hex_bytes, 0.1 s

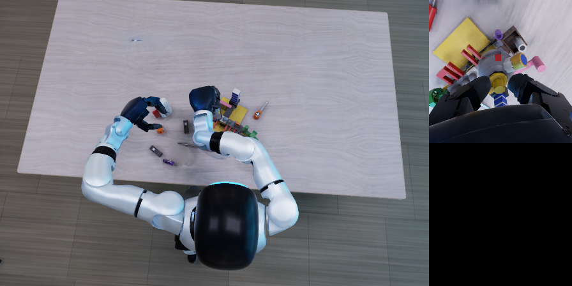R -24 852 339, 20 97 16, -37 -8 93, 20, tips -16 76 127, -15 103 125, -51 51 54. L -175 807 272, 74 66 -13, 26 -10 96, 35, tips 4 60 127, 4 103 133, 43 43 56. Camera 996, 0 97 23, 100 0 0

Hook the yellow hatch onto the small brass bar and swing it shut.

8127FB7FA80A8017F5B87800800800800800800800800800800800800800800800930800800800800800800800800800
